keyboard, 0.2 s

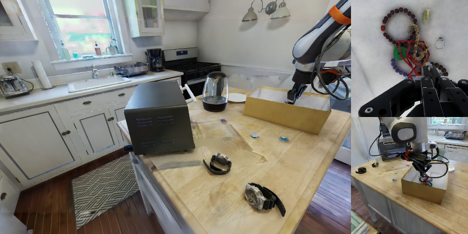R 554 295 641, 1 99 14, -85 8 -52, 7. Camera 382, -3 47 88, 100 6 0

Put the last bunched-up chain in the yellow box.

> f4 x2
